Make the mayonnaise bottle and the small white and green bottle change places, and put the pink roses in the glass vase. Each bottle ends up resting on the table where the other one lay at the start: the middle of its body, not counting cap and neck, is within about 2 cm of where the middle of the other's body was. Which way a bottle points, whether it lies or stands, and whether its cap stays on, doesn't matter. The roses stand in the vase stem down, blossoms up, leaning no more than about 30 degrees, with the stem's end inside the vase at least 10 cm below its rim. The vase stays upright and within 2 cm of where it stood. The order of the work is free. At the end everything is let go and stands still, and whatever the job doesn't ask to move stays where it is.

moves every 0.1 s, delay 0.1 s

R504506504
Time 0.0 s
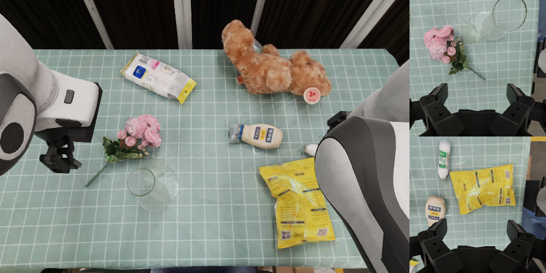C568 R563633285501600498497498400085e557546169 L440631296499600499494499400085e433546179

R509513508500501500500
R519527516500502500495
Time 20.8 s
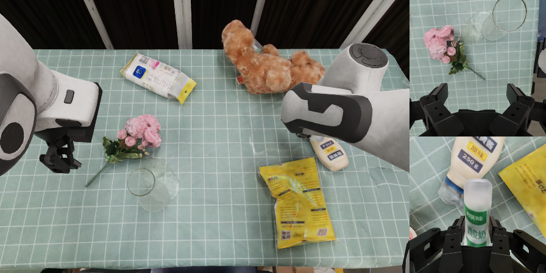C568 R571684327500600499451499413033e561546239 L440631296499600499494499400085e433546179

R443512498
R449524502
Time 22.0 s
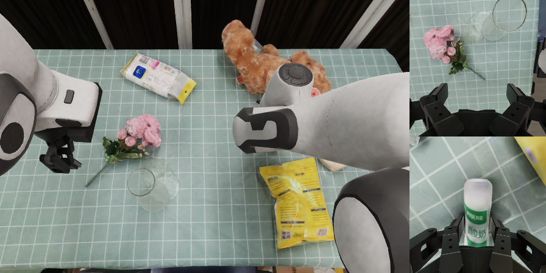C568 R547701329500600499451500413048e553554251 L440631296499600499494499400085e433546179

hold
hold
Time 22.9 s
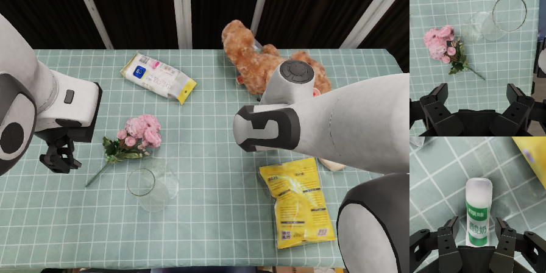C568 R547697329500600500451500413053e554552248 L440631296499600499494499400085e433546179

R500449498500500500530
R500453498499500500521
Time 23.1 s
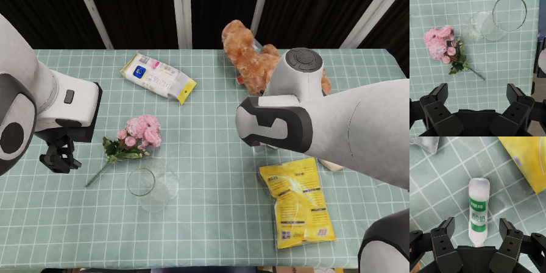C568 R547686329500600500451500413068e555548241 L440631296499600499494499400085e433546179

R500468498499500500512
R500478499
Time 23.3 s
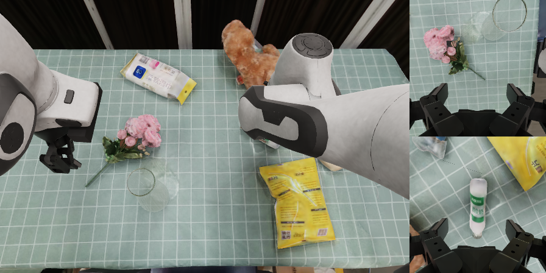C568 R547677329500600500451500413083e555545235 L440631296499600499494499400085e433546179

R500493499
hold
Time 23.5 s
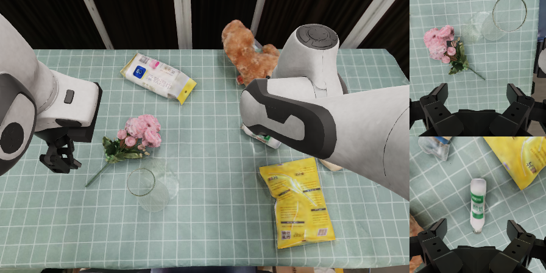C568 R547674329500600499451500413085e556544233 L440631296499600499494499400085e433546179

hold
hold
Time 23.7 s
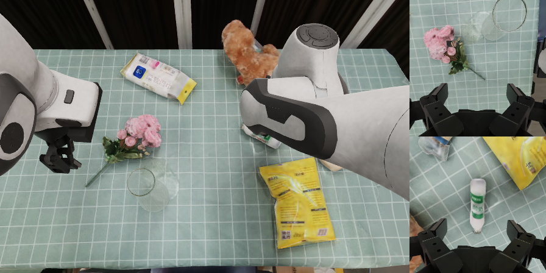C568 R547673329500600499451499413085e556543233 L440631296499600499494499400085e433546179

hold
L500507503500496500500
L500515505500491500500
L499531511500484500495
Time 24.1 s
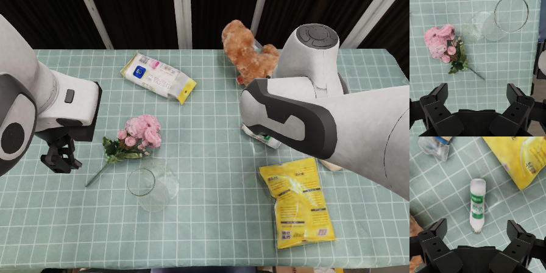C568 R547674329500600499451499413085e556544233 L440633296499600499499499400085e433545180

L499540515500479500495
L499546519501476500493
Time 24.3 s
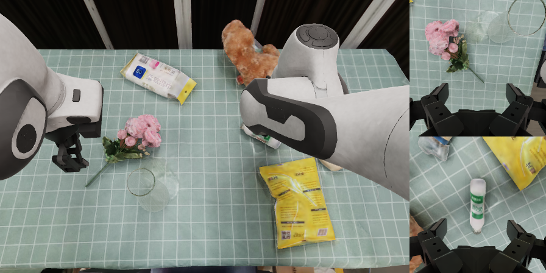C568 R547674329500600499451499413085e556544233 L439642299499600499516499401080e435543186

L500547519501474500500
L500548519501474500493
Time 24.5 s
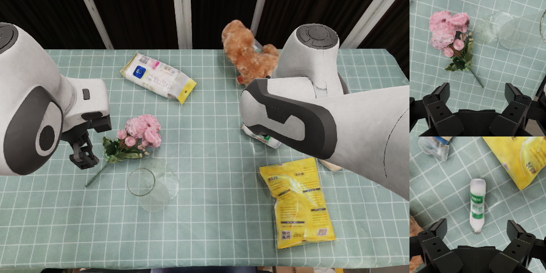C568 R547674329500600499451499413085e556544233 L439651303499600499535500406076e436541194

L500548519501474500500
L500544518501475500494
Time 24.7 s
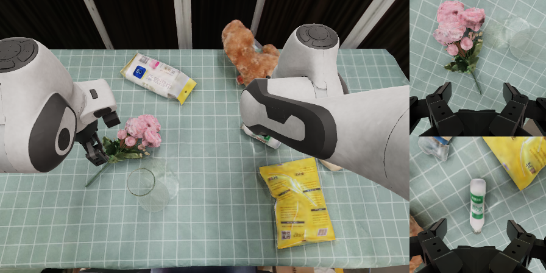C568 R547674329500600499451499413085e556544233 L439661307500600500553500415073e437539204

L500541516500477500500
L500529512500484500500
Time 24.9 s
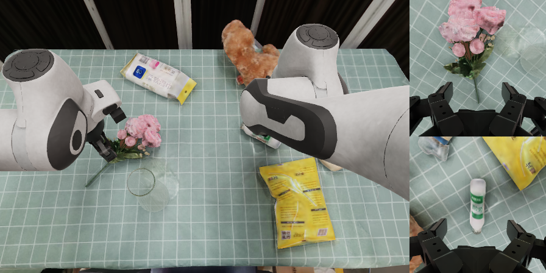C568 R547674329500600499451499413085e556544233 L439670309500600500567500426069e437538214

L500519510501490500500
L500506505501495500500
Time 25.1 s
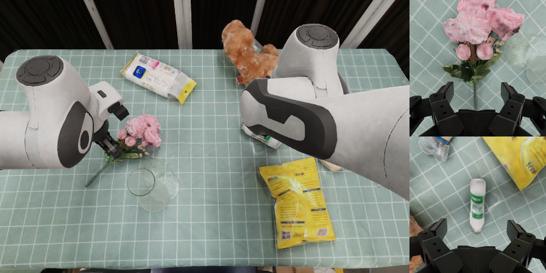C568 R547674329500600499451499413085e556544233 L439674311500600500571500430069e437538219

L500502501
hold
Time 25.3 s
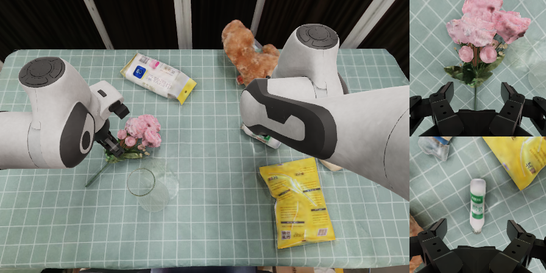C568 R547674329500600499451499413085e556544233 L439674312500600500573500432069e437539220

hold
L500507500
L499514500
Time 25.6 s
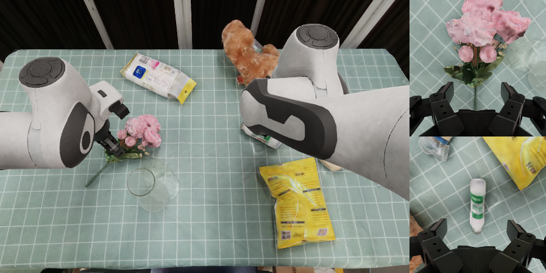C568 R547674329500600499451499413085e556544233 L439675312500600500573500432069e437539221

L499528501
L499536502500501501500
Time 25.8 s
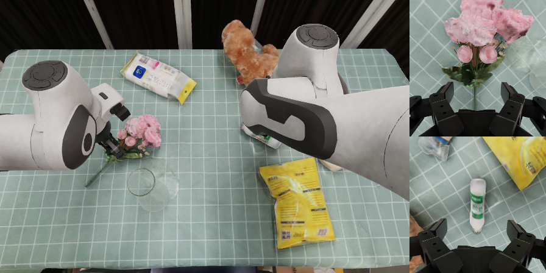C568 R547674329500600499451499413085e556544233 L439678312500600500573500432069e436539224

L500537502
L499533502
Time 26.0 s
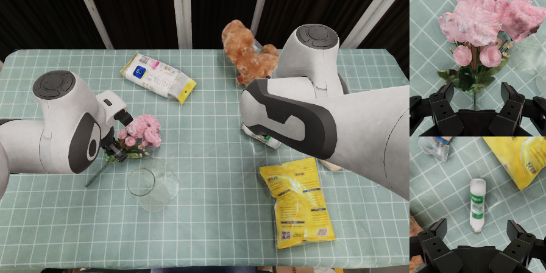C568 R547674329500600499451500413085e556544233 L439688311500600500573500431069e435541233

L499521502500500500460
L499515502500500500460
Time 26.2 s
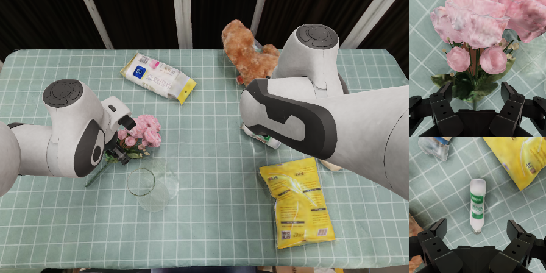C568 R547674329500600499451500413085e556544233 L439693311500600500573500431065e434542239

L500506502500500500460
L499502501501500500460
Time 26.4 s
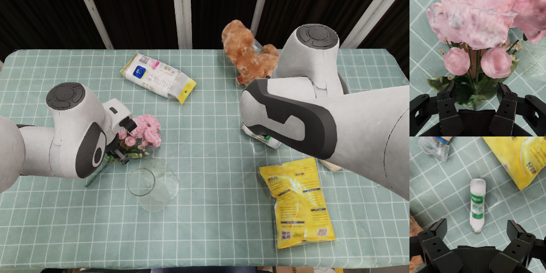C568 R547674329500600499451499413085e556544233 L439694312500600500573500431051e434543240

L499500500500500500460
L499501500500500500463
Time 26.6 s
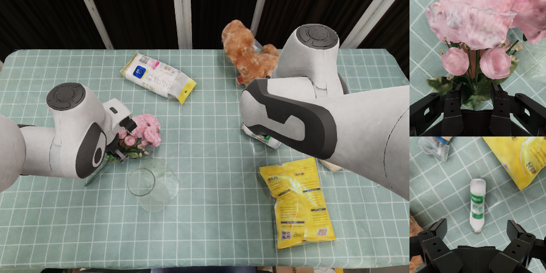C568 R547674329500600499451500413085e556544233 L439694312500600500573500431036e434543241

L500501500500500500466
L500501500500500500466
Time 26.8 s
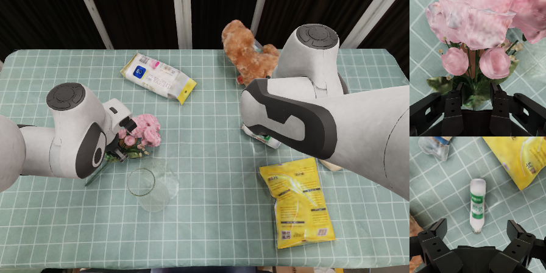C568 R547674329500600499451500413085e556544233 L439694312500600500573500431035e434543241

L500494500500500500466
L500488500
L500476499
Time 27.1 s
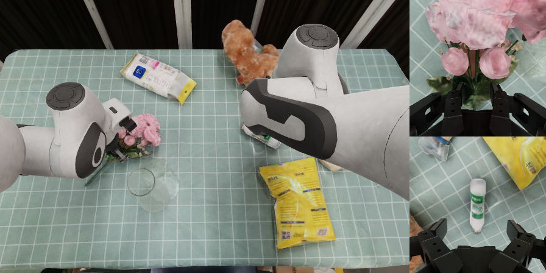C568 R547674329500600499451499413085e556544233 L439693312500600500573500431035e434543240

L500470498
L500474498
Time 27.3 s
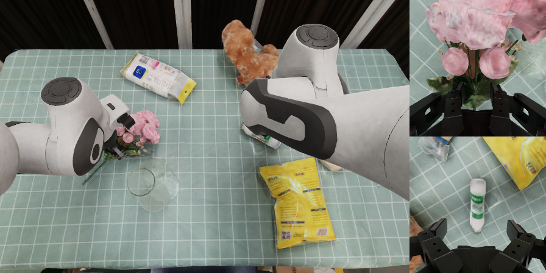C568 R547674329500600499451499413085e556544233 L438686312500600500573500431035e435541233

L501483499
L501495499
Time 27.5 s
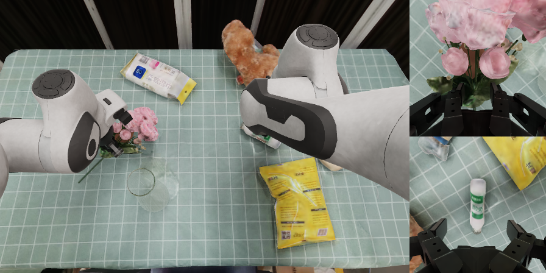C568 R547674329500600499451499413085e556544233 L438683312500600500573501431035e436540229

hold
hold
